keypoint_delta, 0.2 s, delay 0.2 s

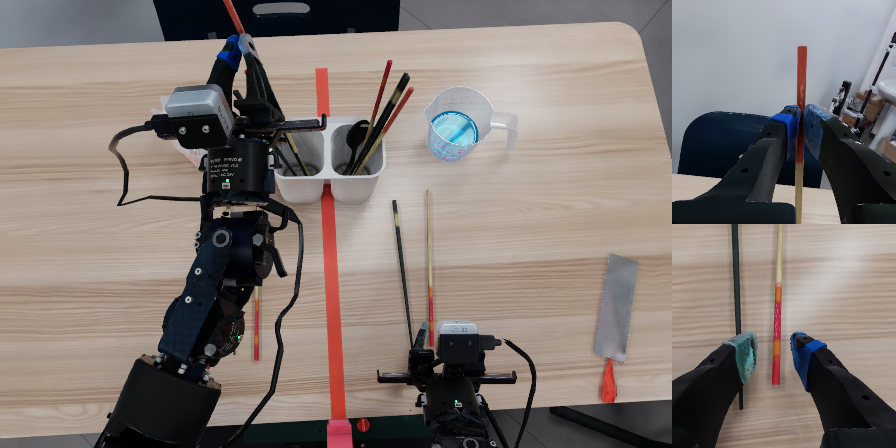R 140 716 66, 1 63 78, 100 -1 0, 21. L -87 434 307, 0 -21 98, 97 -23 -5, 4. Camera 754, 1 96 28, 100 -1 0

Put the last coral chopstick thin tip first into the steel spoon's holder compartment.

R499501496499504498508503497 L503502503496494498505492498
